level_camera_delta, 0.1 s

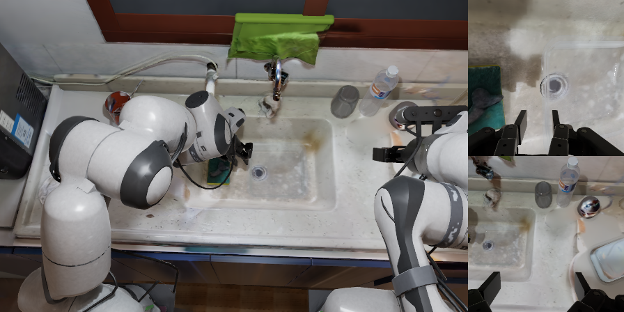R 360 782 347, 2 89 45, 100 -2 -1, 88. L 8 1180 494, 34 93 -12, 94 -34 -2, 34. Camera 1171, -1 92 40, 100 1 0

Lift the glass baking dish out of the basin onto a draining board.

L508509506502500498499
